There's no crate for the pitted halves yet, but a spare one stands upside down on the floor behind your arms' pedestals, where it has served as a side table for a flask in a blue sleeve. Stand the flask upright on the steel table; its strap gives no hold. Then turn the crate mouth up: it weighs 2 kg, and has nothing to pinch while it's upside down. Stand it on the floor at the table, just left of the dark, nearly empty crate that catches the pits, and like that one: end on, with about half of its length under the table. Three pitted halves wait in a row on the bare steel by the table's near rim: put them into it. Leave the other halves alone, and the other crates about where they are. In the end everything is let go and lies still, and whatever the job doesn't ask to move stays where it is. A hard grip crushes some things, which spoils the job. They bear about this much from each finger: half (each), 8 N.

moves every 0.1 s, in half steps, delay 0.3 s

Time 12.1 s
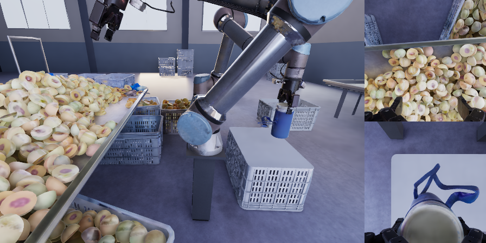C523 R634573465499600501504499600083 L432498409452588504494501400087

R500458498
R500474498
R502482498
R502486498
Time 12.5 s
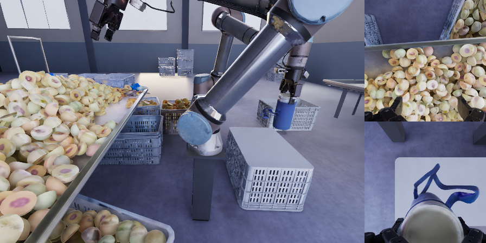C523 R634564465499600501504499600083 L432498409452588504494501400087

R502486498
R500488498
R500492500
R500496500
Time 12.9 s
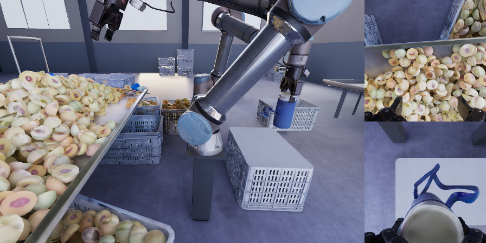C523 R634562465499600501504499600083 L432498409452588504494501400087

hold
hold
hold
hold
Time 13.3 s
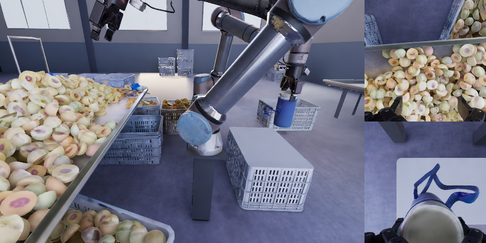C523 R634561465500600500504500600083 L432498409452588504494501400087

R478500503500502500490
R454498505500506500490
R422496508500508500490
R396494511500512500490
R356490516500516500490
R325488521500518500490
R297484524500522500490
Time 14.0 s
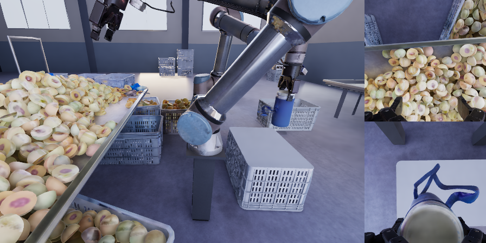C523 R629561466500600500506500600083 L432498409452588504494501400087

R281484529500522500490
R271484531502524500490
R265484531502524500490
R263484533502526500490
